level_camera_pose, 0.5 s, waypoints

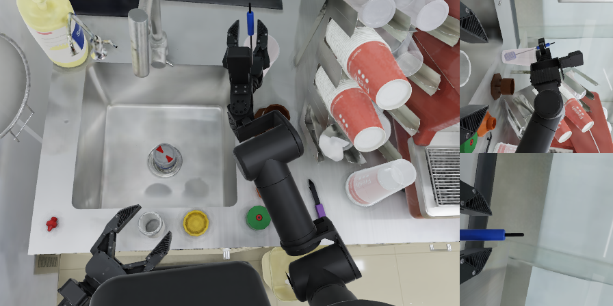R 134 700 523, 8 12 99, 97 -22 -6, 43. L -61 749 82, 63 -1 77, 77 -3 -63, 80. Camera 1165, 12 95 29, 99 -12 0
R534675381508512599597478494043 L485687270563499577577497437080

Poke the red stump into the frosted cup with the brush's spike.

R534675383508512599598478495000 L511674281582518554557472423080
